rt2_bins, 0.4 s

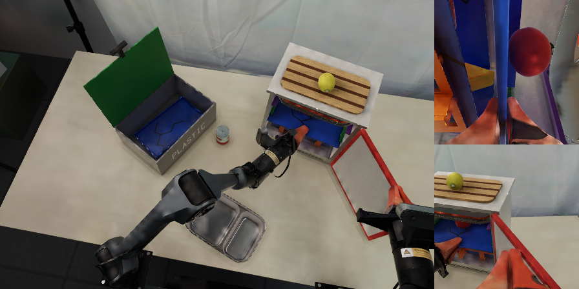R 222 -295 356, 95 -2 -30, -1 -100 2, 0. L 464 -150 124, 78 -63 2, -2 1 100, 5. Camera -19 33 970, 42 7 -90, 17 -99 0

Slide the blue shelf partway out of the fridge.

0 128 128 128 128 128 128 255 119 131 128 128 128 128 255
